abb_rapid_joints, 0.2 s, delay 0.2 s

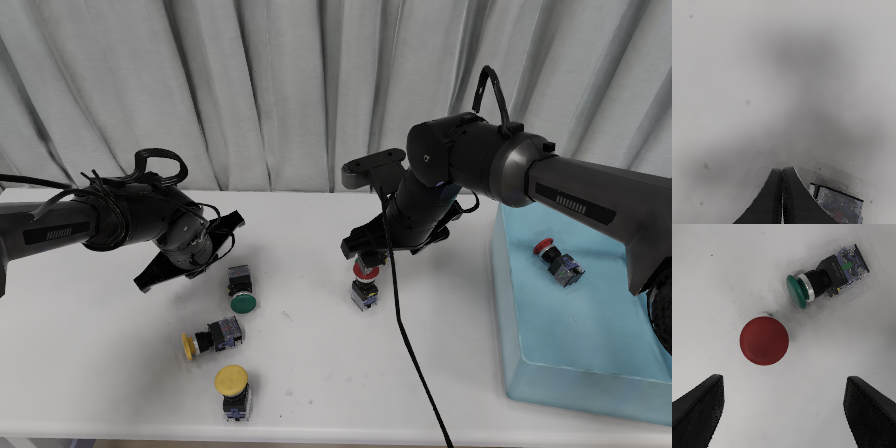R joints 25 118 -95 1 53 -3, 437 -88 123, 30 15 -94, 45 -90 0, 70. L joints -19 122 -83 24 33 -78, 483 185 57, 48 9 -87, 58 -77 25, 0. Camera 4 -11 556, 75 -1 -66, -1 -100 1
T_ROB_R: MoveAbsJ [25.4,118.3,-95.1,1.2,52.7,-2.7], vmax, fine, tool0;
T_ROB_R: g_MoveTo 69.7;
T_ROB_L: MoveAbsJ [-19.0,122.0,-83.0,23.7,33.3,-77.8], vmax, fine, tool0;
T_ROB_L: g_MoveTo 0.0;

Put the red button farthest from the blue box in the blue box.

T_ROB_R: MoveAbsJ [26.5,119.9,-96.5,0.8,51.8,-1.9], vmax, fine, tool0;
T_ROB_R: g_MoveTo 70.4;
